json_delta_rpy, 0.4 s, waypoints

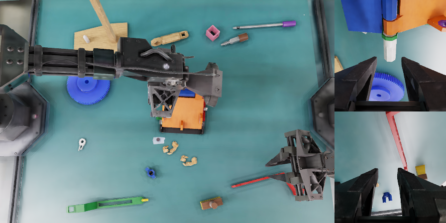R -140 -230 64, -12 53 -84, -99 -3 12, 21. L 58 49 102, 12 23 -97, -99 6 -11, 26. Camera -156 -7 792, 22 4 -97, 0 -100 -5

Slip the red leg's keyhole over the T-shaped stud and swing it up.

{"right": {"position": {"x": -12.2, "y": -8.5, "z": -6.5}, "rotation": {"roll": 0.1, "pitch": -3.3, "yaw": 11.4}}, "left": {"position": {"x": -0.1, "y": 0.1, "z": -0.1}, "rotation": {"roll": 0.0, "pitch": -0.1, "yaw": 0.1}}}
